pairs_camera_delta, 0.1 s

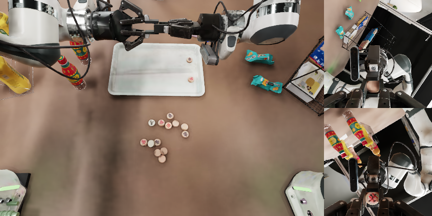R -8 -228 529, -100 -1 -2, 2 58 -81, 24. L -22 -228 528, 100 0 2, 1 -81 -59, 24. Camera 700, 2 -41 -91

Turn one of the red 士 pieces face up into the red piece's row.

R: position x=+1 y=+0 z=+0 grip=-24 | L: position x=+0 y=+0 z=+0 rotation rx=-0.1 ry=-0.1 rz=+0.1 grip=-19
